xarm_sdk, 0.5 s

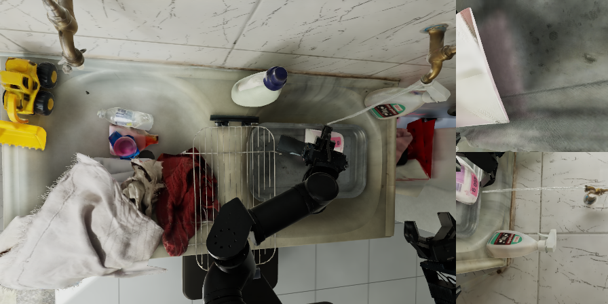R 269 -334 180, 96 15 -25, 15 -99 -2, 107. L 446 -150 -34, 17 -47 -87, 94 -19 29, 106. Camera 444 324 717, -2 -21 -98, 0 -98 21
right.set_servo_cartesian([269.5, -333.9, 180.1, -176.6, -75.3, 5.4])
right.set_gripper_position(850)
left.set_servo_cartesian([445.9, -150.2, -33.8, 161.6, 24.0, 70.7])
left.set_gripper_position(847)

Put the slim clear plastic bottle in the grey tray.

left.set_servo_cartesian([443.6, -138.2, -16.0, 161.9, 23.6, 71.0])
left.set_gripper_position(850)
